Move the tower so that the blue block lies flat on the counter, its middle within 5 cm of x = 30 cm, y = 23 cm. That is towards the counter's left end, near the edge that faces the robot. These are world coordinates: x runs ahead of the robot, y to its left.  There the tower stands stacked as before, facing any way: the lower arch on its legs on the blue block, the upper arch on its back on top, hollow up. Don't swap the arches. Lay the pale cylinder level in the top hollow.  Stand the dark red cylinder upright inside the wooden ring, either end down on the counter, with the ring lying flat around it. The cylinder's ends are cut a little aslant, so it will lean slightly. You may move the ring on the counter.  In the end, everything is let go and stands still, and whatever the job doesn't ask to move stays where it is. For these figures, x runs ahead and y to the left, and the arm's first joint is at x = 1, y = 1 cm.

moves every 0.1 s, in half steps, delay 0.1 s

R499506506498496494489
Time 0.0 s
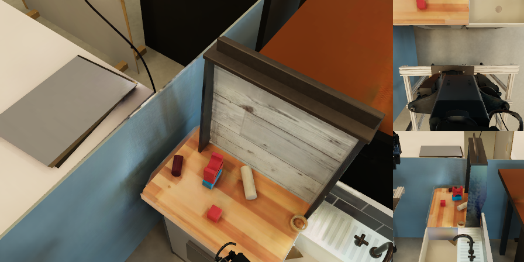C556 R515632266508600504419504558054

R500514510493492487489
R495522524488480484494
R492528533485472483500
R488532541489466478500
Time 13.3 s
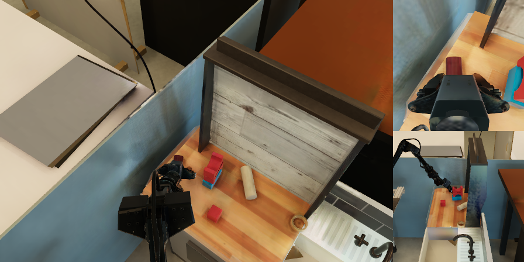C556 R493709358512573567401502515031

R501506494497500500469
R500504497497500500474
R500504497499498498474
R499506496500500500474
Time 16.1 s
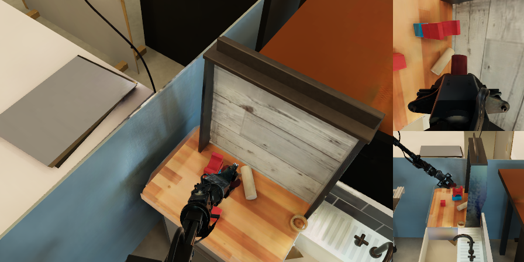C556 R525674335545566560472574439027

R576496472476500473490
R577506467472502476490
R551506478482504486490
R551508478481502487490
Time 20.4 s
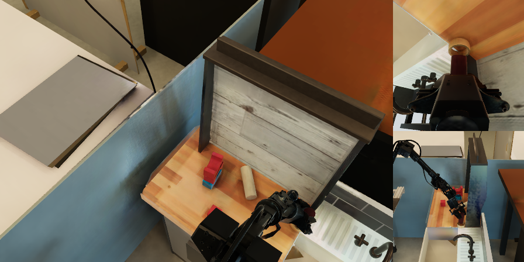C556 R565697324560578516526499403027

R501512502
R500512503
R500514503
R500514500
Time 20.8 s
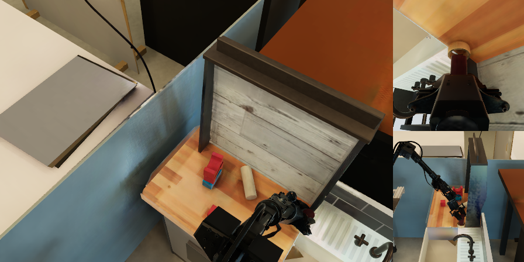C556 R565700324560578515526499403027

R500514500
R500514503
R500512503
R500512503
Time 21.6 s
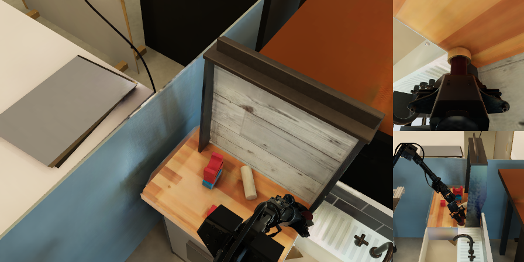C556 R565702324561578516526499403027

hold
R491504501500498493490
R481506501498496487490
R481506501497496492490
R482506498502498486490
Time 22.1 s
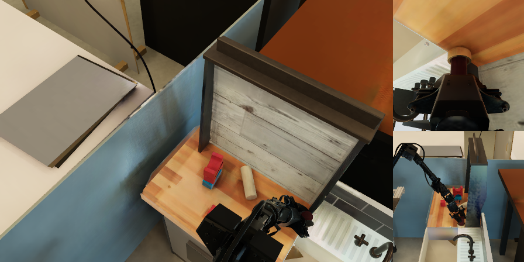C556 R565702323567573516525499403027

R480504500507498475490
R478508501499496486490
R478510501499496486490
R480506500505498476490
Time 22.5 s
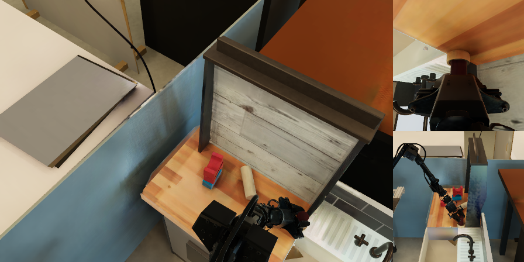C556 R564702324576563518524499403027

R480510500502496486490
R482512498500494493490
R486504501502496489490
R488508497498498494520
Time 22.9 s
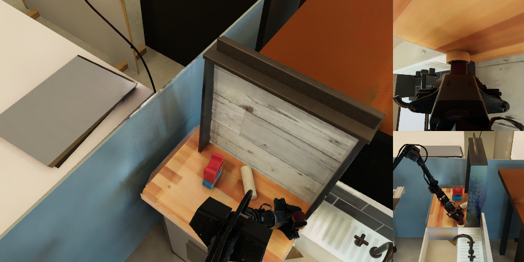C556 R561704323582553520525498403028

R490506500497498500520
R493502500498498501516
R493504497
R493504497
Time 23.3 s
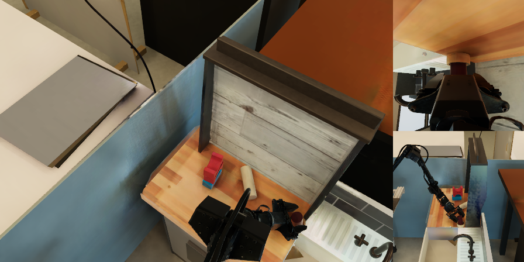C556 R561704324582553520525498403045

R494502499
R494504499
R496502495
R501500494498500501500
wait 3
R496500498
hold
hold
R479484495
R461468491499502498500
R454464494
R450462502
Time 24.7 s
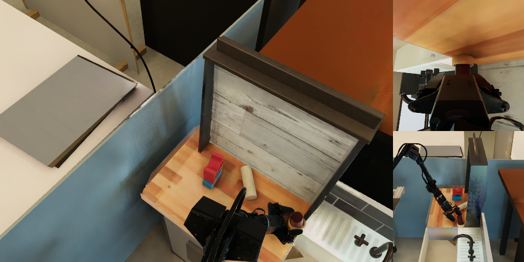C556 R555701321582554518524496403045

R457478506513506508500
R467490509522512516500
R471492518530516518500
R470488524533518518500
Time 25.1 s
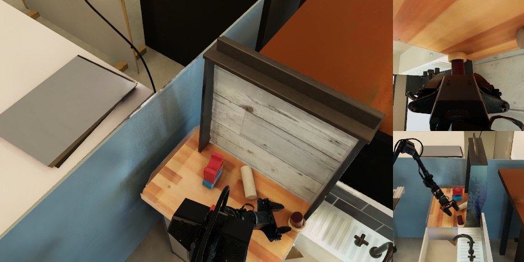C556 R549699322579558519516509402045

R467490526531520519500
R465492523532520521500
R463490524532518521500
R465490523531520519500
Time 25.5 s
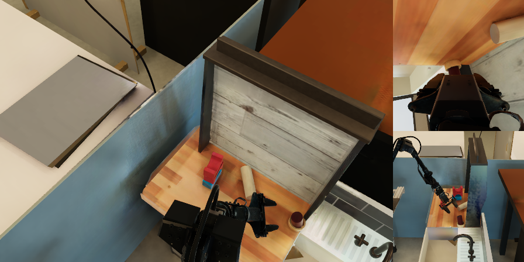C556 R544698325573565519499529404045

R464492521531522519500
R463492524531520519500
R463496517530520521500
R461500508528520522500
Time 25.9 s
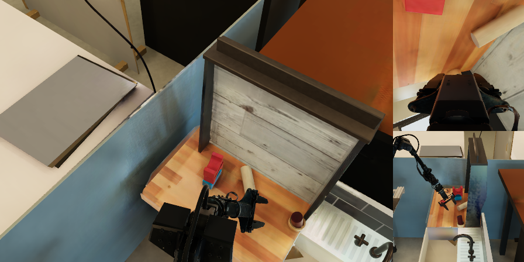C556 R537697328566571522476548416045

R461498511528520522500
R462496513528520522500
R462496515530520521500
R462496513528520519500
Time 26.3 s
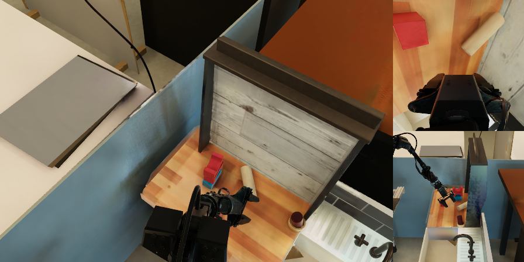C556 R532697330561575527459558430045

R462496513528520522500
R461496514528520522500
R463494517528518519500
R461494518527514517500
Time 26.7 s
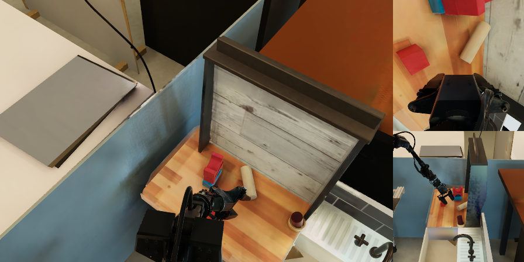C556 R527696331555577533441563450045

R460496517526514518500
R462496515527516520500
R462494515527516520500
R462494513527516520500
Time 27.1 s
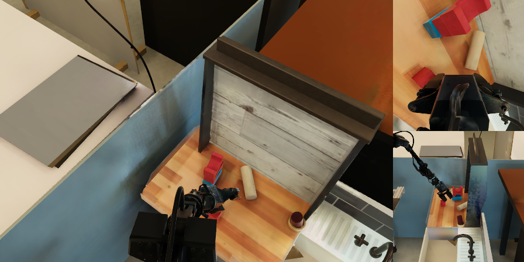C556 R521696333550577540426561473045

R461496514527516520500
R462498513526516518500
R464502511526518518500
R467506506523518515500
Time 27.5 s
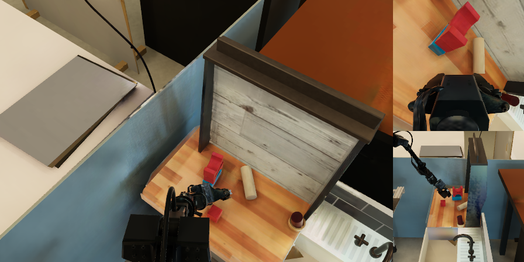C556 R515696335546575548415553498045

R469504508523518515500
R465502510525516517500
R468506511526516518500
R471510511525516517500
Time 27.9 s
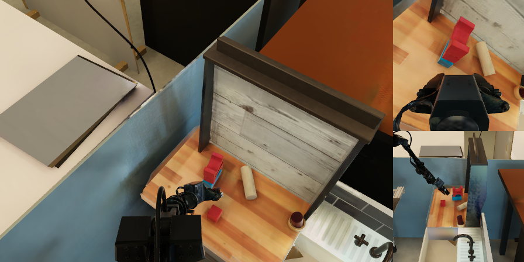C556 R510695337543570557410539521045

R477510516525516517500
R479510522527516517500
R486514522527516517500
R490518520526516518500
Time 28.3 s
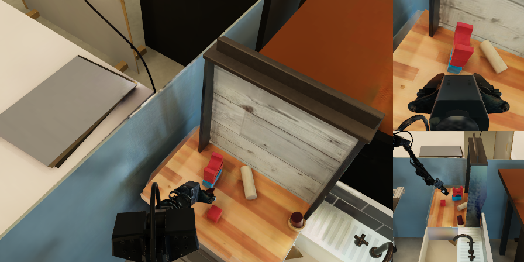C556 R507699339543563564411518542045

R494522519525516517500
R495522516523514515500
R494518509511508509500
R504510505504504502500
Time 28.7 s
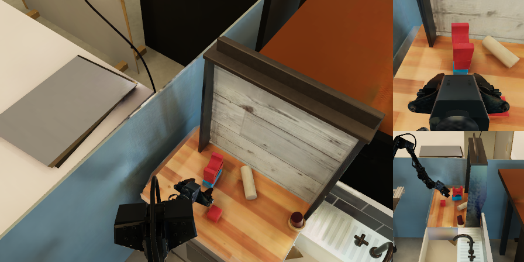C556 R507702340544559568414505551045

R511504505504506502500
R514502505507506503500
R516504505507506503500
R515504504504506502500
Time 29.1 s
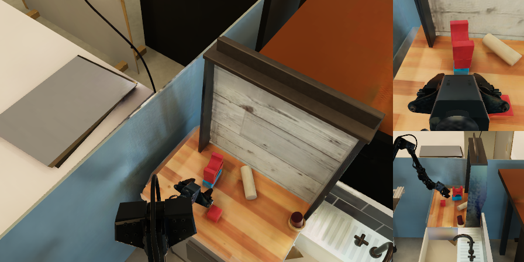C556 R508703341544558568415502553045

R508502501
R501500502500502500500
hold
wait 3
R508512511500500503500
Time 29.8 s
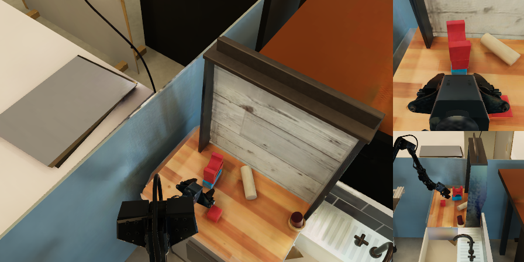C556 R508703341545558568416502554045

R514526519498502504500
R519528516500504500500
R519526513503502498500
R512516506502502499460
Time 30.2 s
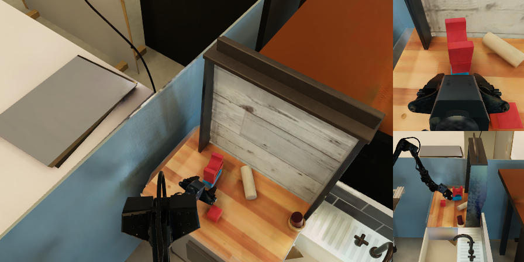C556 R510708344545558568416501555038

R508506501500502500460
R506500501500502500469
R504502499500502500473
R503500500500500500473
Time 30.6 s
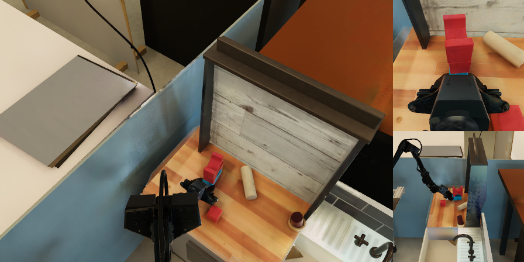C556 R511708344545557568416501555028

R503500500500500500473
R489492491497498500490
R471482484493496500490
R458482476496500498490
R449482470502504499490
R444486474503502498490
R446488477
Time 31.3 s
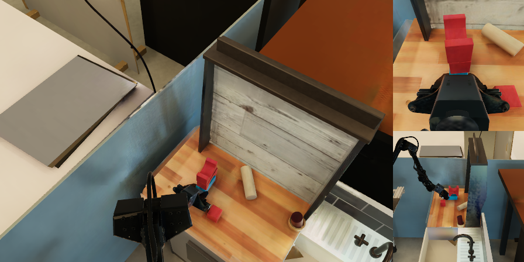C556 R504707338548560564419503558028

R457490482503500498490
R471492487
R478498494503502500490
R484504495504506502490
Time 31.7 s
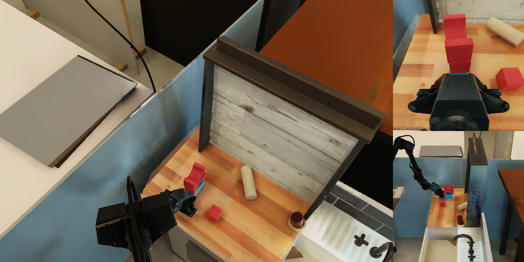C556 R497707336549559564419503559028

R486504498504506502490
R490502500
R490506503503498500490
R489506508504496499490
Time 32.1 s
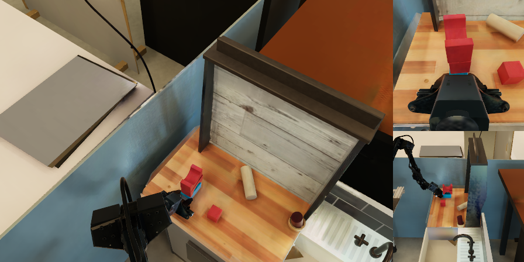C556 R496708335550558564420502561028

R490506507503494500490
R495504504500496500521
R496504501500498500521
R496502501500498500517
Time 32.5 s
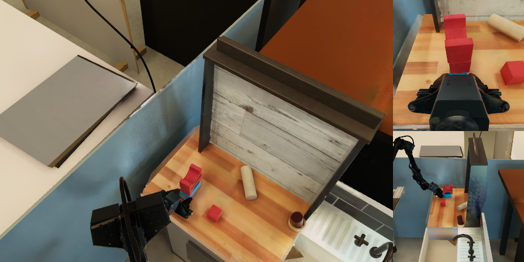C556 R495709336549557565420501560046

R496502498
hold
R496502501
hold
R500502497500500500500
R504502495497502500500
R502502496
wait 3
R493480483
R482462468498500497500
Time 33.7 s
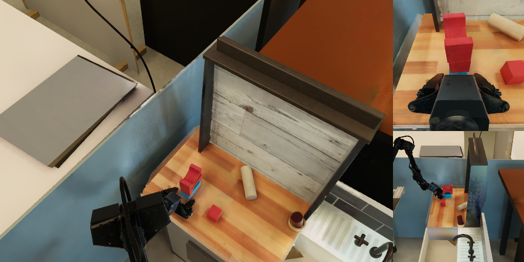C556 R495708334551558564420503560048

R476450463497500500500
R467444467499496506500
R483444480498496494500
R499446488494494482500
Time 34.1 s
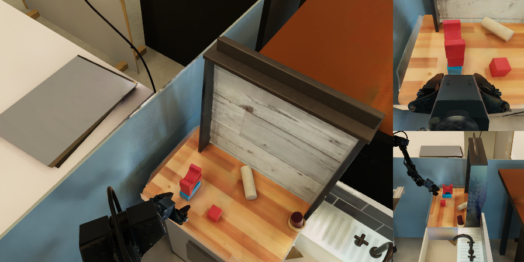C556 R492699329551559562419507559048

R518436497490500480500
R534422503488506479500
R540424503483508483500
R538434502477508485500
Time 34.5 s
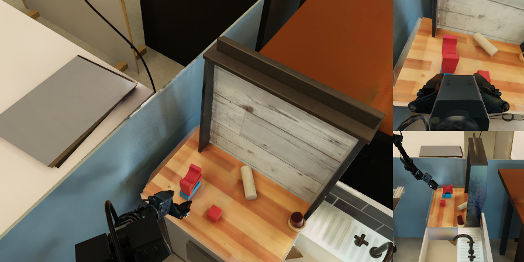C556 R495688328559559555421530553048

R550446504473512493500
R558456505470514497500
R567472508470516502500
R574488506469518505500
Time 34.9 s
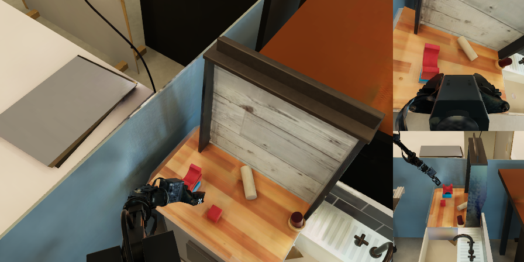C556 R504680329564567536425547547048

R579496507470516509500
R583498509471514514500
R562504504481514511500
R558510505481510514500
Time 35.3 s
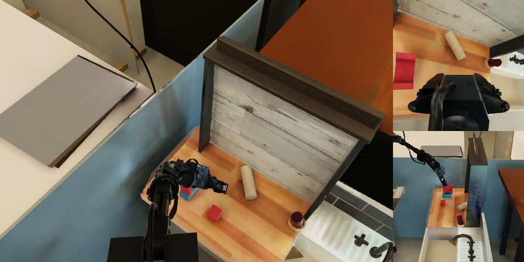C556 R518679333560578517423550541048

R562516507472502523500
R567520511476498528508
R566526506478496528508
R556532506481492528500
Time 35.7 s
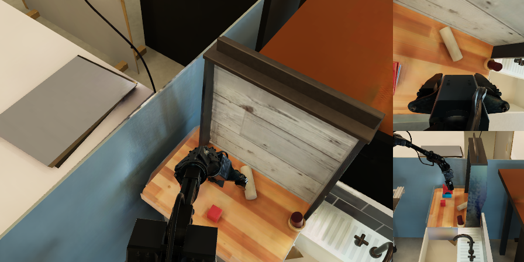C556 R529683336543590506412541525055

R549534506482488530500
R543540508487486529500
R541546510491486529500
R528532502494494519500
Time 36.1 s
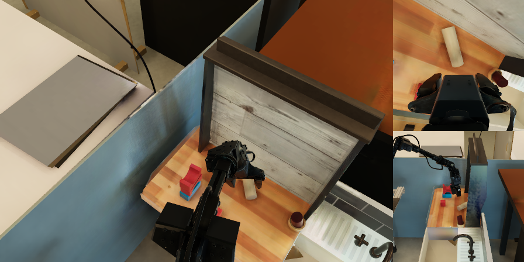C556 R536689340526597503404526510055

R523530498496494518500
R517530503498486521500
R516530501498488518500
R513528498497492517500
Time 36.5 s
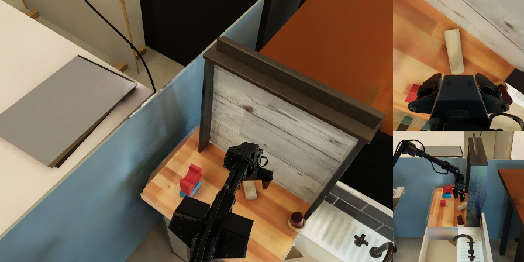C556 R540696341514599503401514500055

R510524497499492516500
R507520500499492513500
R506518498500494510500
R504510499500498507500
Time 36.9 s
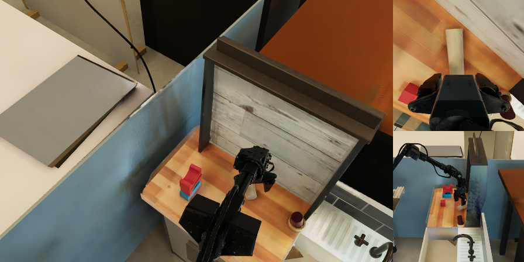C556 R541700341505600504400505493055

R503510498500498507500
R502514499500494510500
R503512498500496507500
R500506497
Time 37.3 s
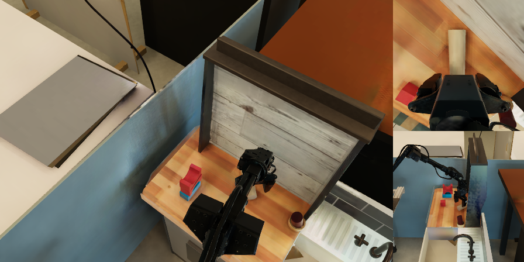C556 R541702342501600504401501489055

R497502500
hold
hold
hold
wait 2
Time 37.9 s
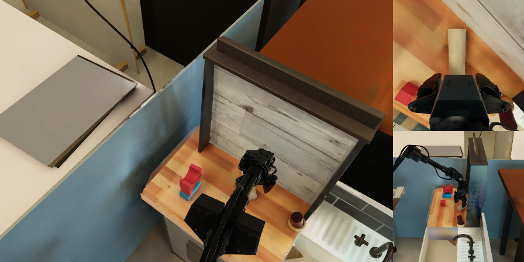C556 R541702342500600504401501489055

hold
R502516496498502497500
R505532494
R505536496498500497500
R503532498
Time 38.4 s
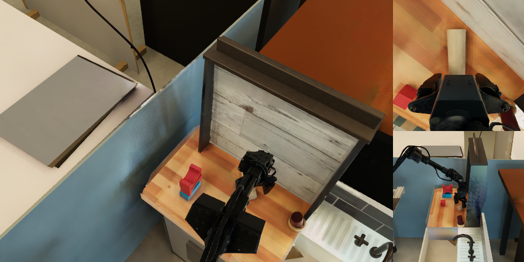C556 R541706341500600503401501490055

R503526500500502497500
R502526503
R502516503502500499460
R503508500502500499460
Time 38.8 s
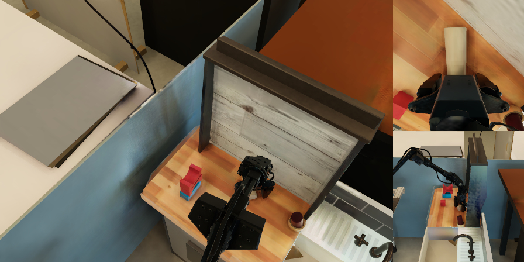C556 R541710341501600504400501491035

R503502500500500497460
R503500500499500498472
R501500502500500500472
R503500500500500500472
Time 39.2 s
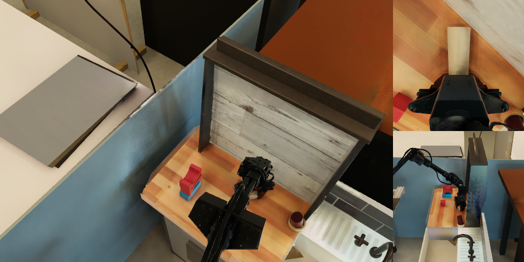C556 R540710340500600502400500490029

R488480494497492500490
R471462487493484500490
R473450483494478499490
R484438492500472497490
R483430493503466498490
R480428492502464499490
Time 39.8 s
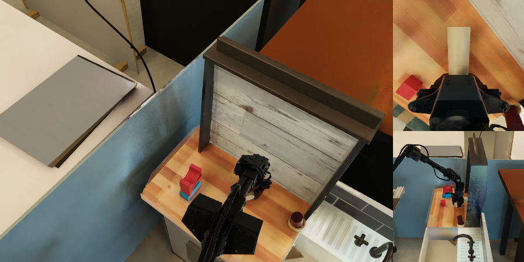C556 R536700338498600501404499472029

R472426498500466497490
R466428505502468496490
R459432508502464496490
R451440508500460497490
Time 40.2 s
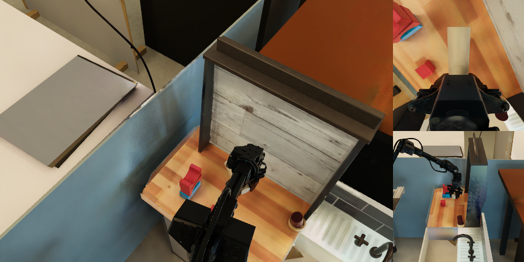C556 R530689339498600501411499454029

R441456508502460499490
R433468509502462499490
R425482512504464499490
R427492516506466498490
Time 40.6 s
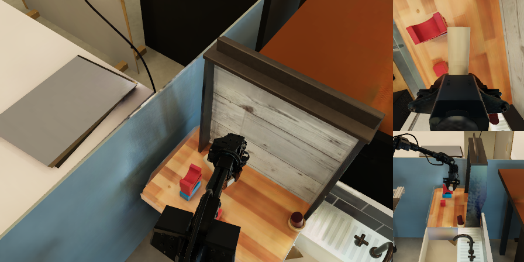C556 R518684341497600501425499434029

R442494512504472499490
R459504508503478500490
R468510503502480499490
R473514500499482498490
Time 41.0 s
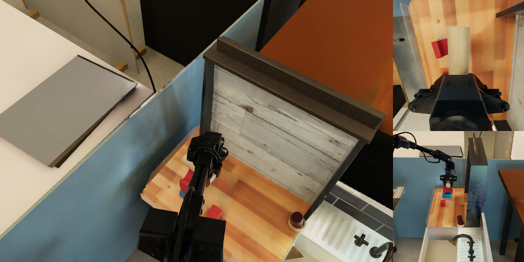C556 R509685343497600502436500423029

R476514500499486498490
R486508501500490500490
R492512499500490500490
R493516497500490500490
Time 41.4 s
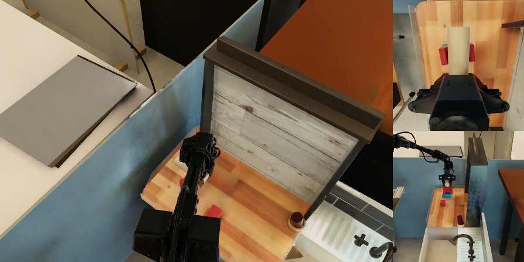C556 R506686344498600503442501419029

R493520497498490501490
R493514497497492500490
R499506498
R504500499500500497490
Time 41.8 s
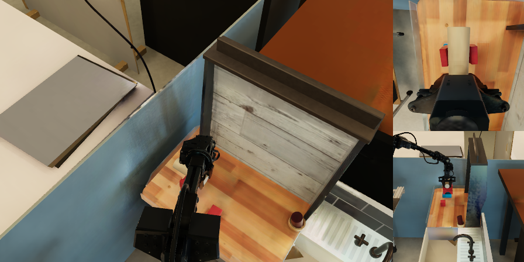C556 R505688344497600502445500416029

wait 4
R504510499500496497490
R506520498500494497490
R503522498
R502522496
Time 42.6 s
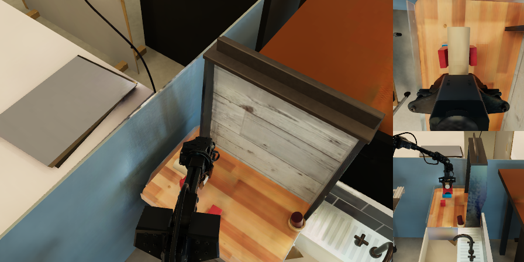C556 R505691344498600503446501416029

R500520497
R500518497
R500512497497500500520
R500506497497500500520
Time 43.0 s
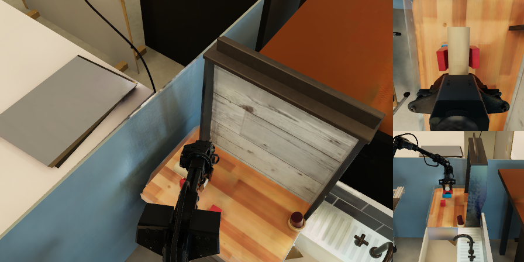C556 R505693344498600503446501416031

R502504499500500500516
hold
hold
hold
